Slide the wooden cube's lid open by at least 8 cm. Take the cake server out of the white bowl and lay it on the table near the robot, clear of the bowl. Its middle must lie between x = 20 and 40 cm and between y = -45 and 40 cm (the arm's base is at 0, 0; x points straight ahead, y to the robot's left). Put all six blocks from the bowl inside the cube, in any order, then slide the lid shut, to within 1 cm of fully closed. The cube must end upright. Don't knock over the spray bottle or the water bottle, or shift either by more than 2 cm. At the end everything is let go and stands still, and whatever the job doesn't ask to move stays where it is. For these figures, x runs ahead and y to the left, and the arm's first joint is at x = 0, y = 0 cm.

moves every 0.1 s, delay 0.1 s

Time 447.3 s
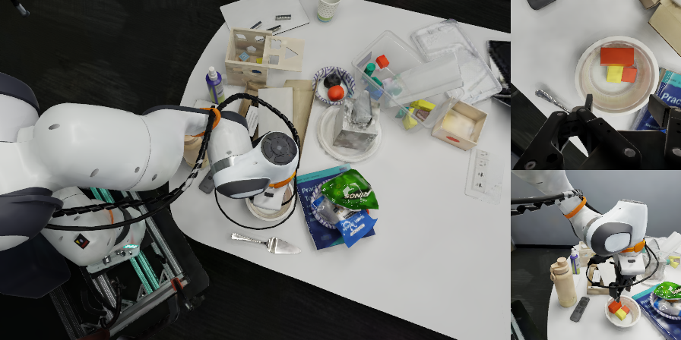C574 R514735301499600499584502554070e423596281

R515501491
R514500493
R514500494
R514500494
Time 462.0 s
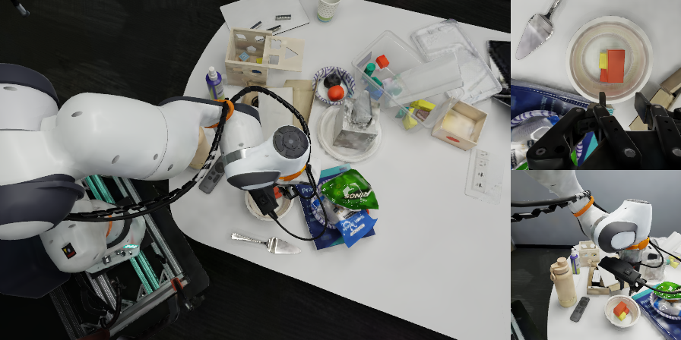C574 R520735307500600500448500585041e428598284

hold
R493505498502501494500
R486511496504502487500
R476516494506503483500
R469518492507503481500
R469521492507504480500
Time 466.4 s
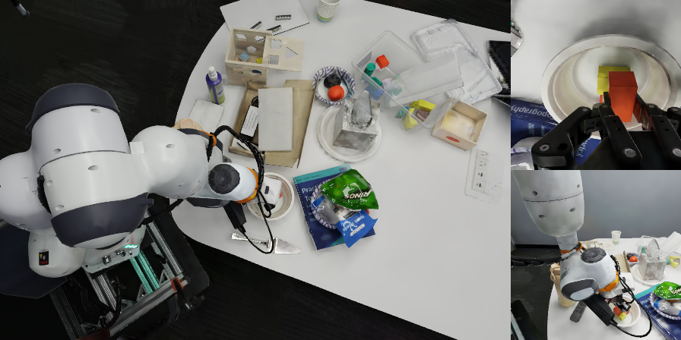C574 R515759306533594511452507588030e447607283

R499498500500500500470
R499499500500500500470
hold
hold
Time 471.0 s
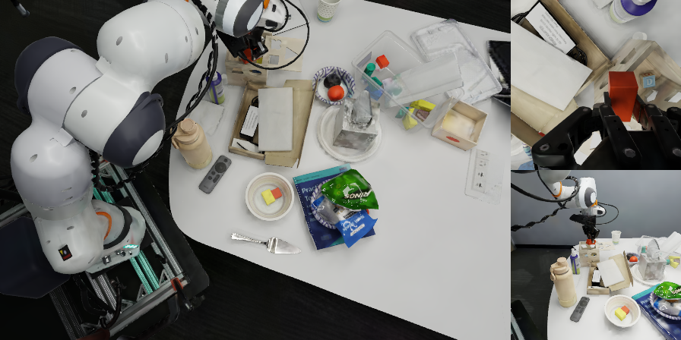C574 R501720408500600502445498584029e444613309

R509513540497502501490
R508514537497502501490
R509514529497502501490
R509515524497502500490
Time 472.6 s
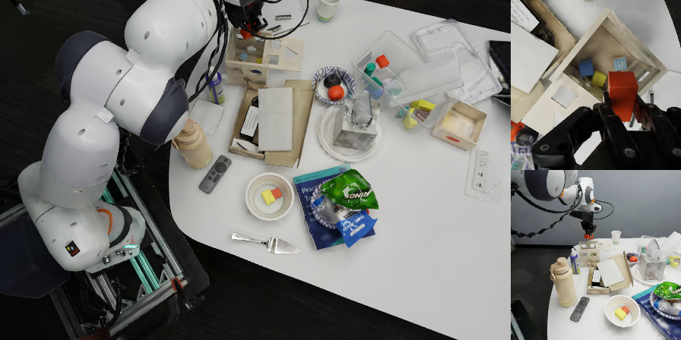C574 R501720427499600503445497583029e449625321

R506515501497502500490
R504513502497502500490
R500509504
R499503503
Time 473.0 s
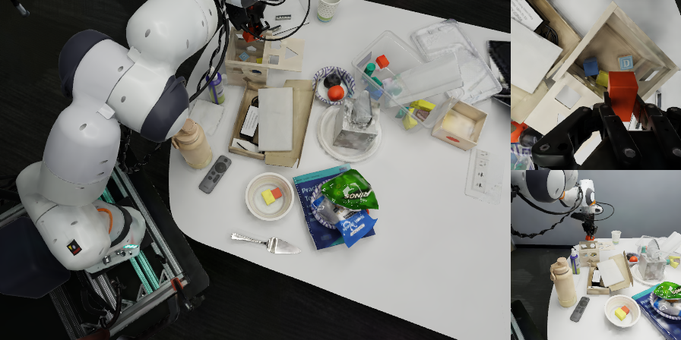C574 R502724427500600500446500584029e449627323

hold
R500497500
R499497499
R499498498
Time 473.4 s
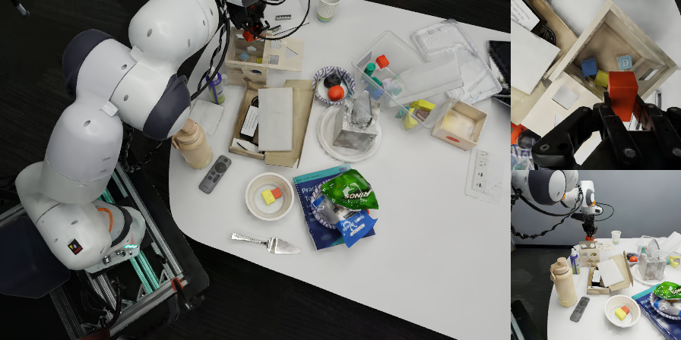C574 R503724428500600500447500585030e449628324

R498500498
R498500498
R499500498
R499500498
R499500498
R499500498
R494508494496499506490
R489515491492499512490
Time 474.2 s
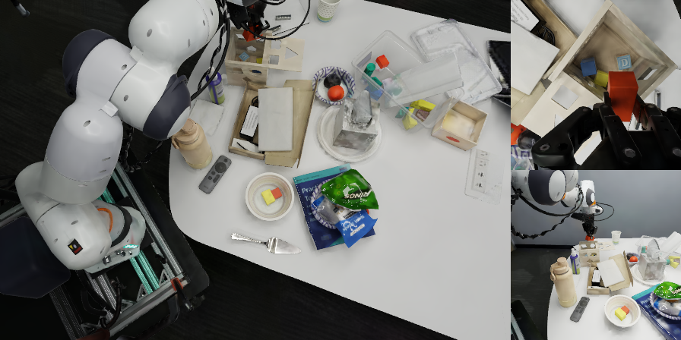C574 R502724427498600499447500585030e449629325

R486527491491499516490
R488537496491499517490
R491547500495500512490
R494553503498500507490
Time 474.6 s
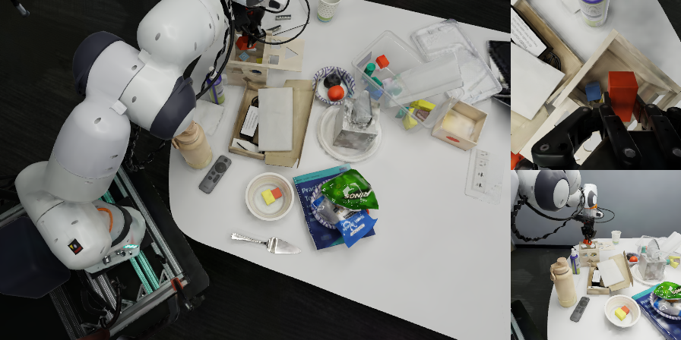C574 R496731422484598488447501585030e451634327

R498539505500500504490
R499535506
R501530507
R502529507503500499490
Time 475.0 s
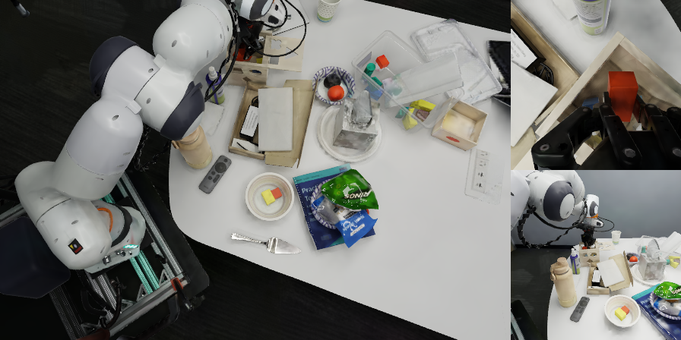C574 R494743421479597486447501585030e454640329

R501529505503500498490
R501528503503500498490
R501524502502499498490
R501520502
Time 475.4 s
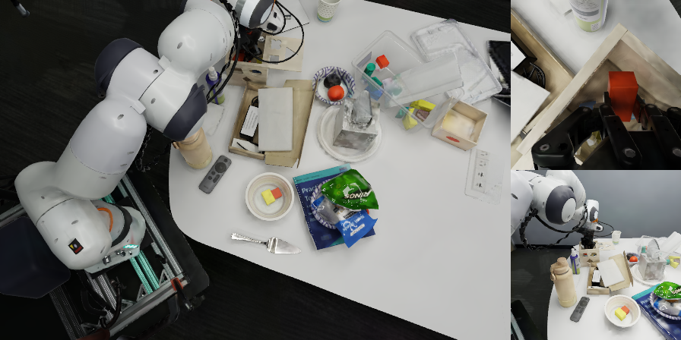C574 R492750421479597486447500585029e455642330

R503515503502499498490
R503514504502500497490
R504514503502500497490
R504515503502500497490
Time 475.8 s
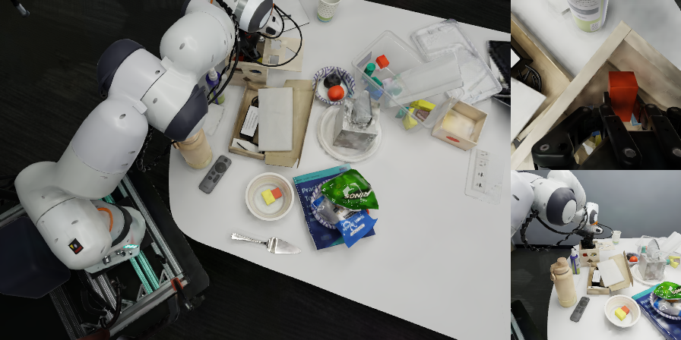C574 R492753420478597486447500585029e455643330

R503516502502500497490
R503514503502500497490
R504511503502500497490
R504508503
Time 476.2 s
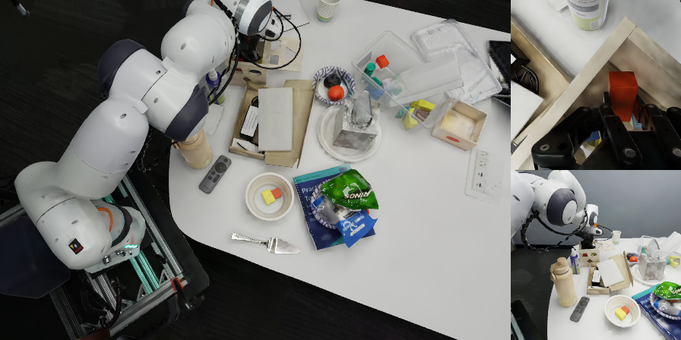C574 R491755420478597487447500585029e455644330

R504507503501499498514
R504507503501499498508
R504507503501500498508
R504506502
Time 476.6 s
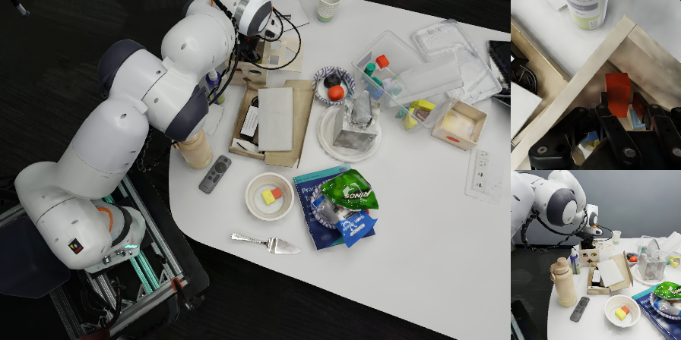C574 R491756421479597487447500585039e455644330

R504505502
R503503501
R502500501
hold
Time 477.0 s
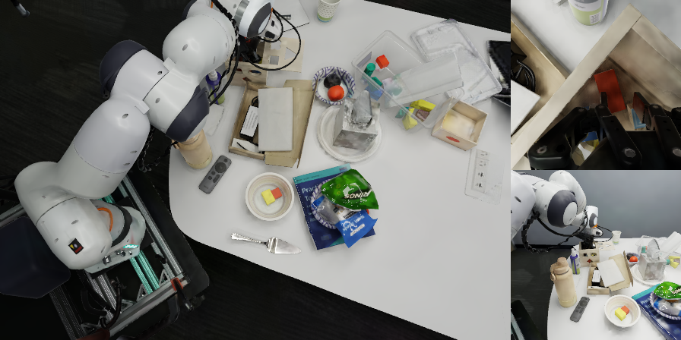C574 R492757421480597487446500584037e455645331

R501498500
hold
hold
hold
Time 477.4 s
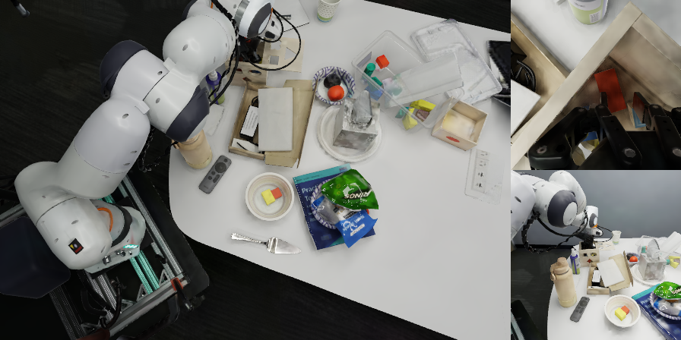C574 R493757421480597488447500585037e455645331

hold
R499498501
R499498501
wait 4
R503486501
R505472503
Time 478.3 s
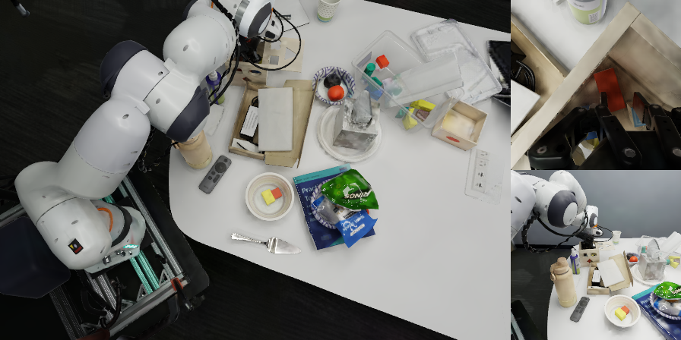C574 R493757421480597488447500585037e455644330

R508451504
R508435502
R508426495499499500500
R507425489
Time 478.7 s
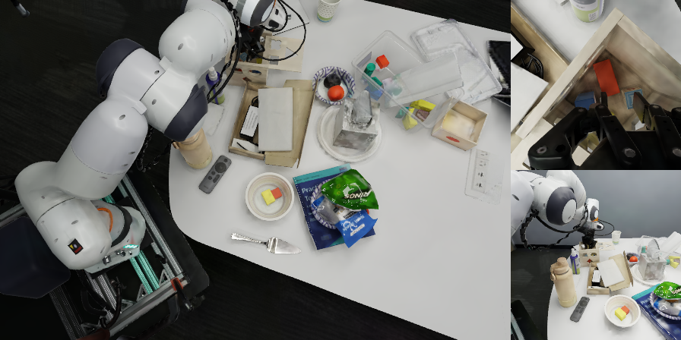C574 R497742424482598489448500585037e454641329

R506447473500499500518
R504468460500499501518
R502487448500499501514
R499498442501499501505
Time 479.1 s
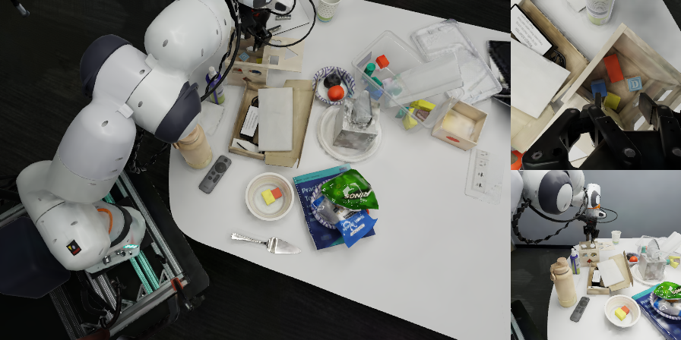C574 R502727417485598489448502586055e453632323

R498501442
R496501441503499500500e479453464
R492499456e480462473
R493497455502499499500
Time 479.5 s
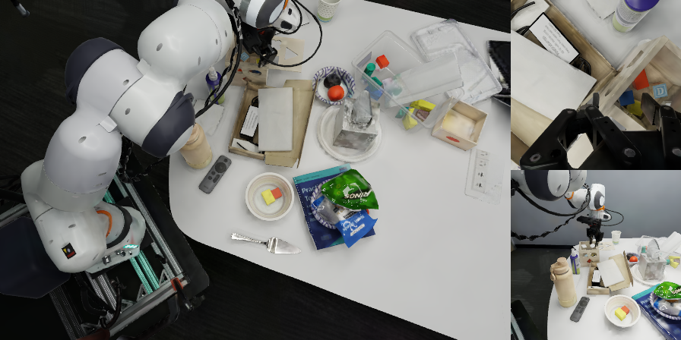C574 R505728403486599490449501586055e452623315

R494496454503499498500
R497496449503499498500
R497497458503500499500
R498497456503500499500
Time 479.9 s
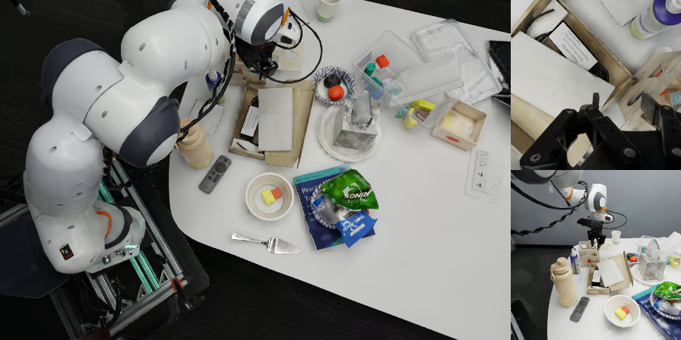C574 R506728391489599491449502586055e448615308

R498497455504500499500
R499497451504500498500
R498496461503499499500
R498495459503499499500
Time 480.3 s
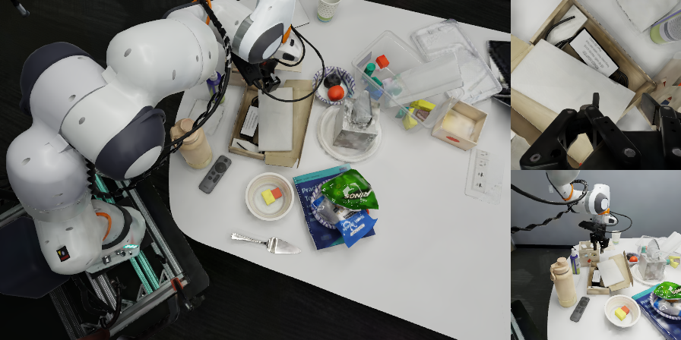C574 R508728380491599492450502586055e444610302

R499495459504499499500
R500496454505500498500
R499496463504500498500
R499496461504500498500
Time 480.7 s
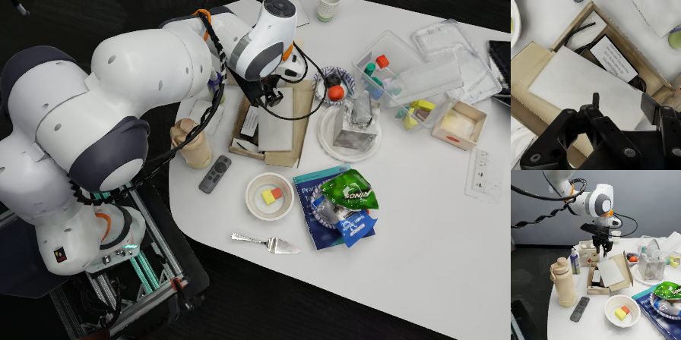C574 R510728368493600494450502587055e440606298

R499495459504500498500
R501495454504500498500
R500495464504500498500
R501495462504499498500
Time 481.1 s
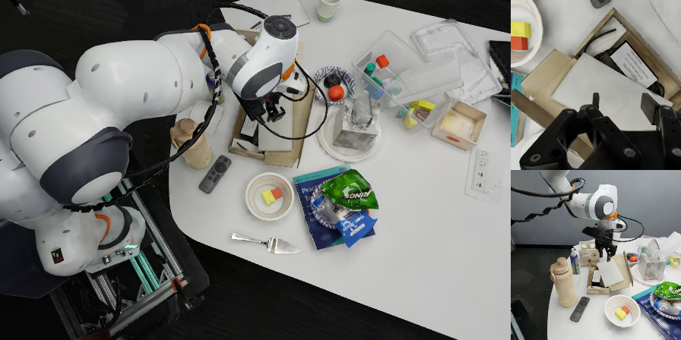C574 R512728357495600495451502587055e436603293

R501496461504499498500
R502496456504499498500
R500496466504500498500
R501497464504500498500
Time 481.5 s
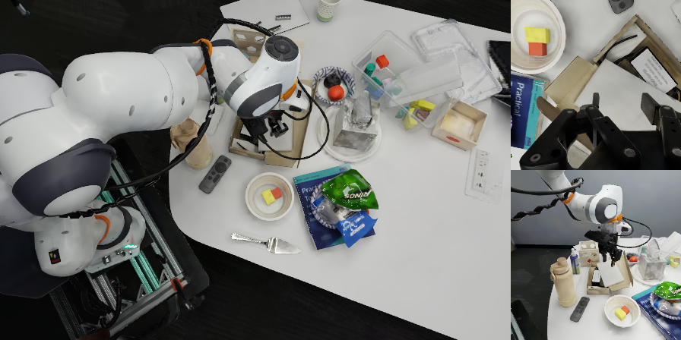C574 R514728345497600496451502587055e432600290

R501499463504500498500
R503500457504500498500
R502499467504500498500
R502501465504500498500
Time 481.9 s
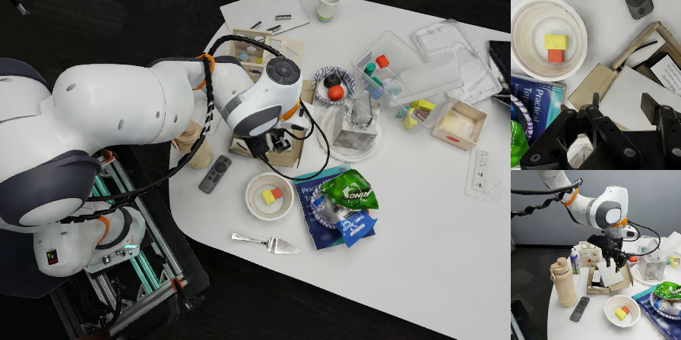C574 R516729334498600497452502588055e430599287

R502502464504499499500
R503504459503499499500
R503502468503499499500
R503504469503500499500
